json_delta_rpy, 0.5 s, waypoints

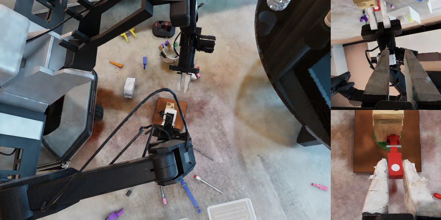R 311 -51 98, 15 72 -68, 98 -21 0, 16. L 361 55 210, -12 -84 -52, 95 -25 17, 21. Camera 298 -308 987, 0 33 -94, 100 0 0

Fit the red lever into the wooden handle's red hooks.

{"right": {"position": {"x": 2.7, "y": 12.4, "z": -8.0}, "rotation": {"roll": -0.3, "pitch": 0.3, "yaw": -0.3}, "grip": 0.00}, "left": {"position": {"x": 0.2, "y": -0.1, "z": 0.1}, "rotation": {"roll": 0.0, "pitch": -0.1, "yaw": 0.0}, "grip": 0.22}}
